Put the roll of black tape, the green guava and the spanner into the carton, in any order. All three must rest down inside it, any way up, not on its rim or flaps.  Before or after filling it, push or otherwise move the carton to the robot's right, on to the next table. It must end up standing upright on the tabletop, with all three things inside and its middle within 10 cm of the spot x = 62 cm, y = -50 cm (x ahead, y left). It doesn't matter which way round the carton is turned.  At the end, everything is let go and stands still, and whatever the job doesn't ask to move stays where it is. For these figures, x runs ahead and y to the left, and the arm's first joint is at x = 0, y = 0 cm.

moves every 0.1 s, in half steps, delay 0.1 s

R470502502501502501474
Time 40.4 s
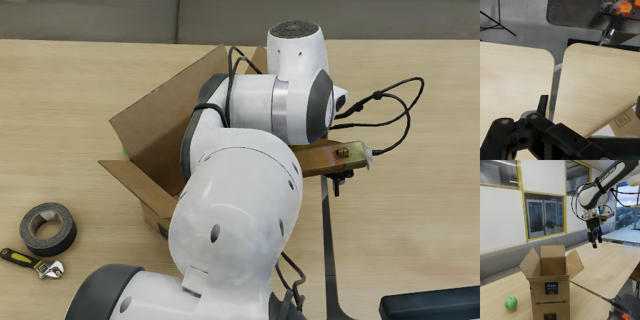C555 R532723386515597478401512489089e490623290

R441504508501502501474
R435504508501504501477
R418504509504506501487
R410502506504508501500
R401500506506508503500
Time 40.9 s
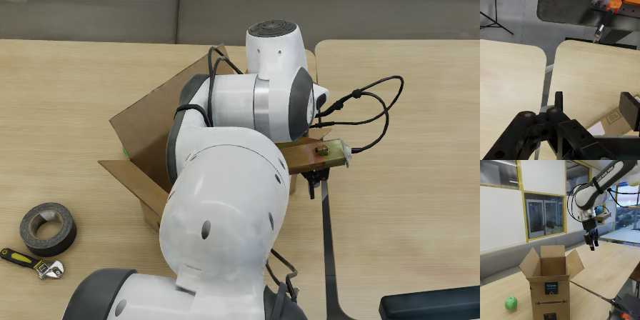C555 R523724388515597478401512489062e489623290

R422498501506508503500
R424498500506508503500
R419498499506508503500
R407498501506508503500
R424498500506508503500
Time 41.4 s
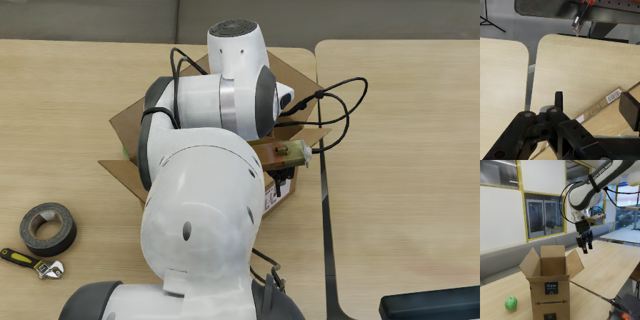C555 R508725390513597480401512492062e488623289

R422498501506508503500
R419500502506508503500
R408500505506508503500
R425500504506508503500
R424500506506508503500
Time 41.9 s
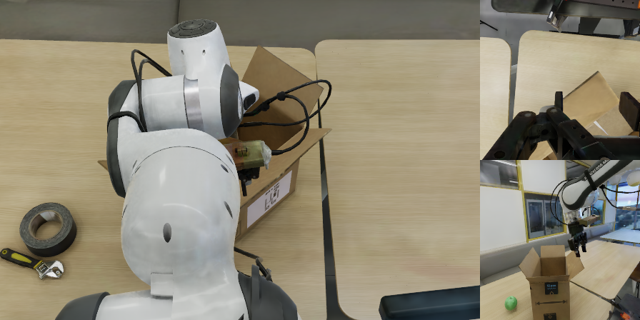C555 R493725391512597481401511494062e487623289

R420502510507508504500
R408502513507508504500
R425502513506508503500
R421504514504508504500
R417504519504508504500
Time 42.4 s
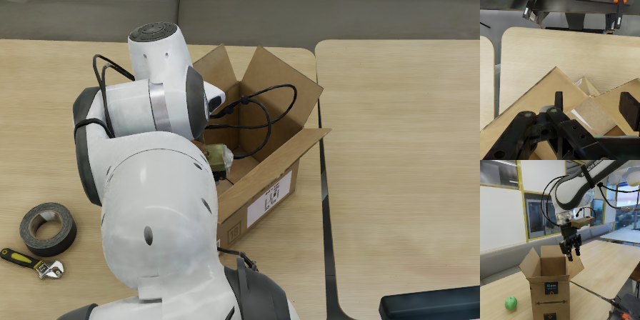C555 R479726391511598483401511496062e486623289

R405504520504508504500
R423502521504508504500
R419502520504508504500
R414504522504508504500
R402504523504510504500
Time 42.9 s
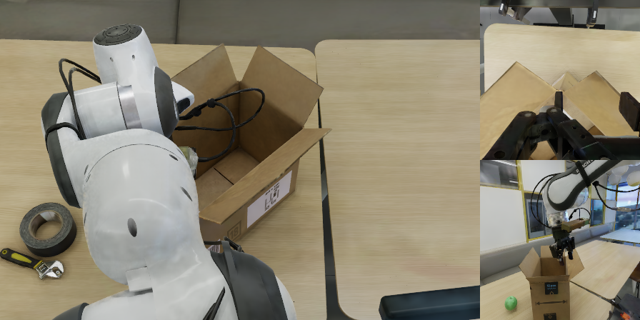C555 R466727392510598485401510499062e485623292

R420504521502508504500
R417508521502508504500
R415512524503508506500
R402516526503510506500
R420512521502508504500
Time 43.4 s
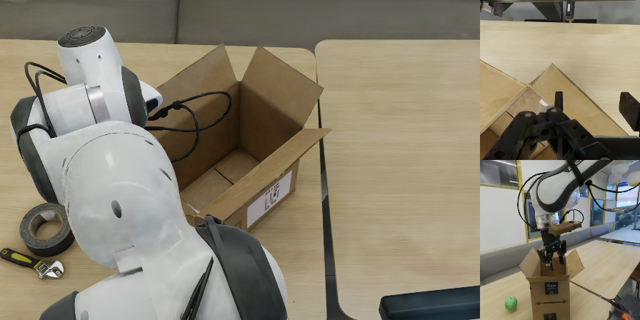C555 R451729395509599487400509502062e484622297

R419518523502508504500
R416524526503508506500
R406528527503510506500
R423524521502508504500
R422530523502508504500
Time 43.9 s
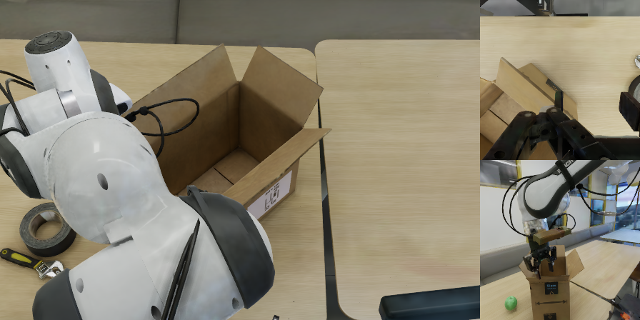C555 R437733397508599489400508504062e481622304

R422536528503510506500
R416544531504510504500
R434536526503508503500
R437542529504506501500
R436550533504508501500
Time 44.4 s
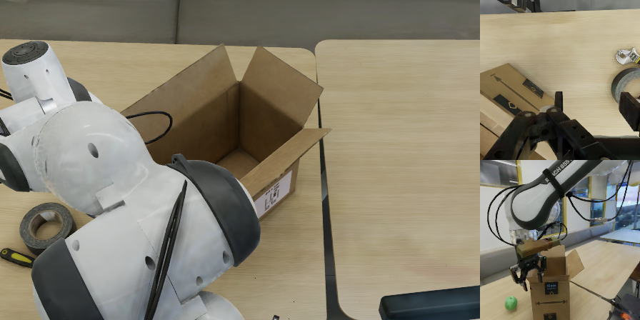C555 R424740400504599490400505508062e479624314

R431558536506508500500
R444548530503506500500
R446554532504506501500
R448560536504508501500
R445570539507508501500
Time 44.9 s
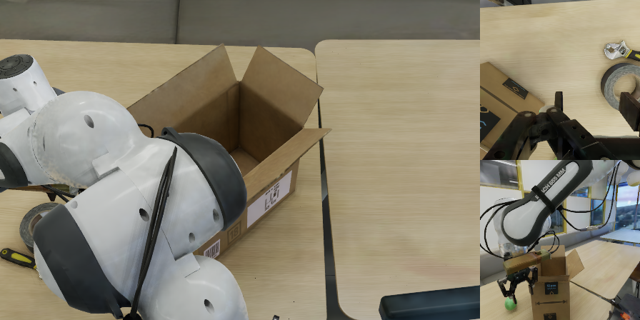C555 R415750403503600492401504511062e476627325

R454556531504506501500
R457564531504506501500
R459568535504506501500
R459578538506508500500
R467564532504506501500
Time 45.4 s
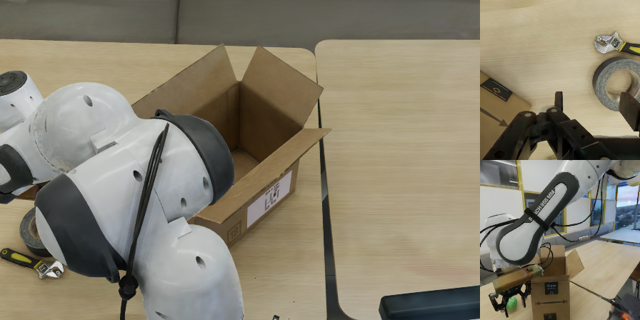C555 R408762407502600494401503514062e473632336

R469570534504506501500
R472574536504506501500
R470584541506508500500
R474566533506506500500
R476572535506506500500
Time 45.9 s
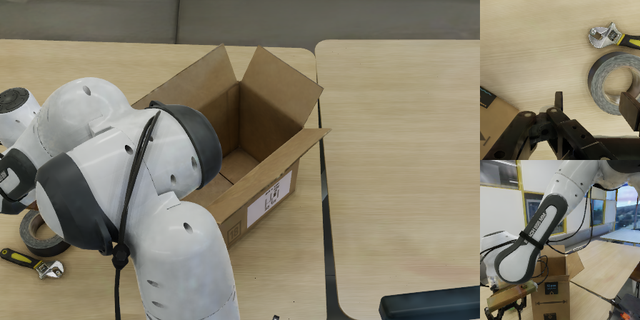C555 R404775410501600495401502517062e469639346

R477576536507506501500
R477580539507506501500
R480568533504506501500
R480562530504506501500
R481552532506504500500
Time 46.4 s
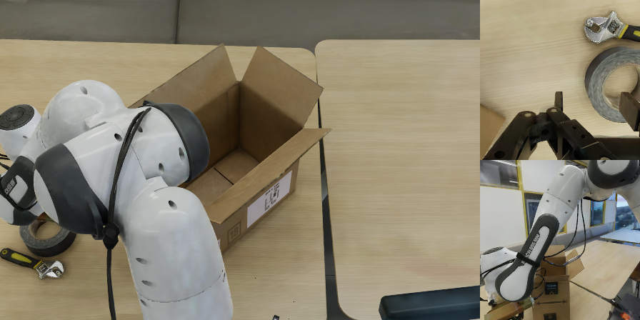C555 R401789414500600497402501519062e465647354

R483546530506504500500
R485540527506504500500
R485534525506504500500
R490528523506504500500
R491524522506504500500
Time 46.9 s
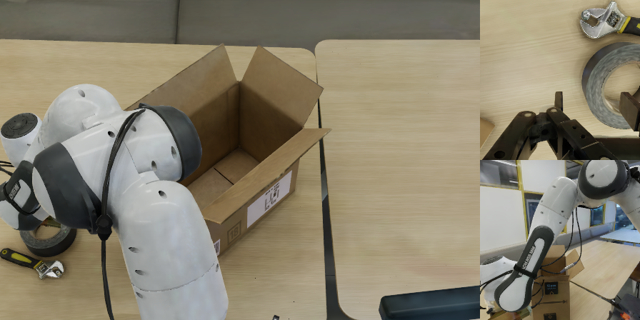C555 R399797416500600497402500521062e462652359

R491520522506502500500
R491520522
R492520520
R492516517
R493510516
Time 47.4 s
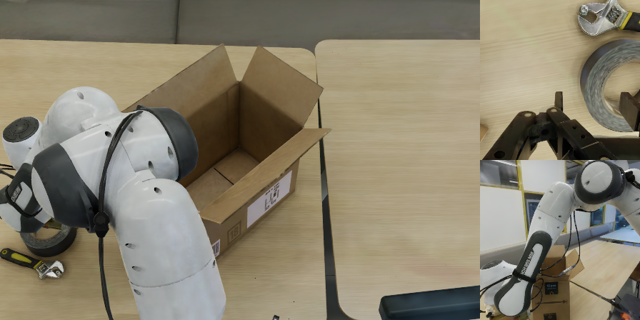C555 R398801417499600498402500521062e460655361

R493506516
R496502516506504500500
R496500516506504500500
R498500511
R497502506
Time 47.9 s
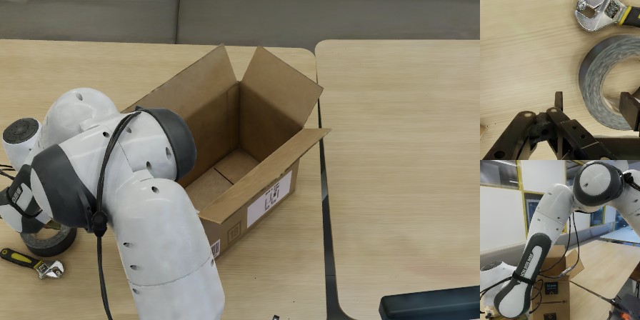C555 R398801419499600499402500522062e460656361

hold
hold
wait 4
R492510500
R485522502
R485530502
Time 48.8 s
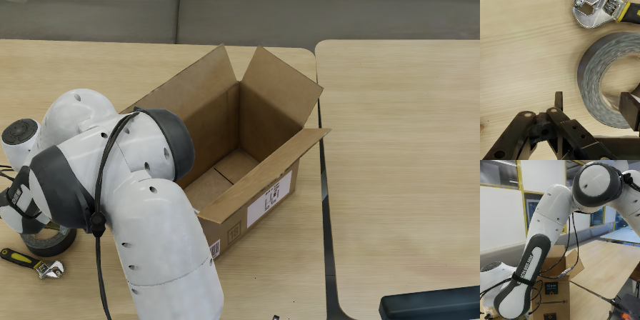C555 R397802419499600500403499523062e459657361

R487534502
R493556502
R497574503
R499564504
R496558504
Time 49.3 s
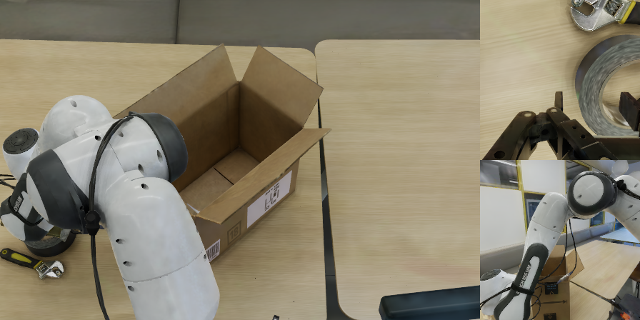C555 R396810419500600500403500523062e456662364

R495546506
R495528506
R496514504
R496504504500500500460
R497500503500500500460
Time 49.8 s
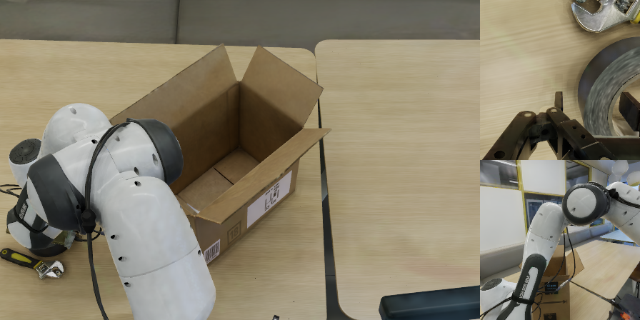C555 R395818419499600500403499523060e454668366

R499498501500500500460
R500500500500500500460
R500500500499500499462
R501500499499500499471
R503500500499500499471
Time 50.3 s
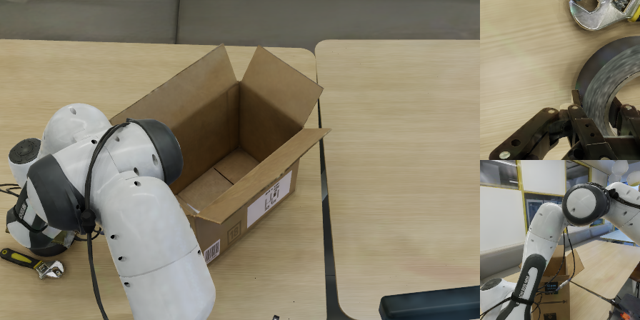C555 R395818420499600500403499523029e454668366

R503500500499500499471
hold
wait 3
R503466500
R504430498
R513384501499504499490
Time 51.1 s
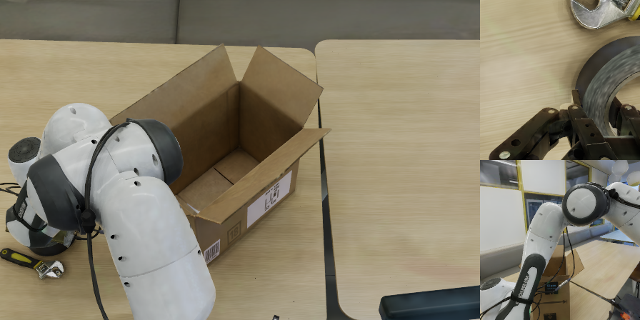C555 R395817420500600500403500523029e454667365

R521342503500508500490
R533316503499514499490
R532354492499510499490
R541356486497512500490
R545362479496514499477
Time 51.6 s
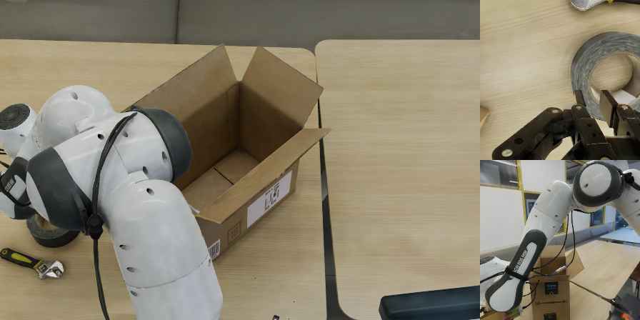C555 R397795425503600501404503528019e459655359

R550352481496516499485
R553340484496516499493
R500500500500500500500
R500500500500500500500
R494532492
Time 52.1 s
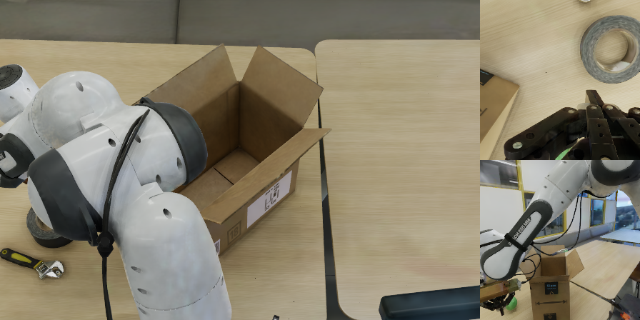C555 R403774427506600501406505535000e464644351

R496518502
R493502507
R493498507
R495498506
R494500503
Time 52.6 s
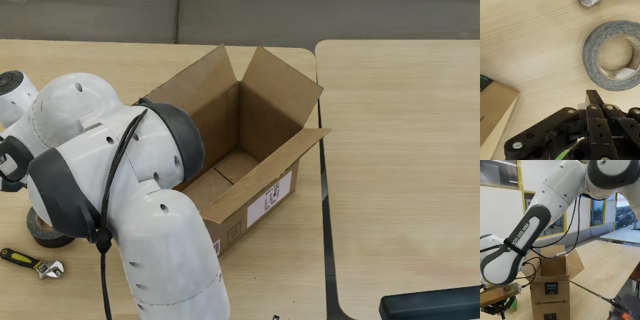C555 R403777427507600499406507535000e463646353

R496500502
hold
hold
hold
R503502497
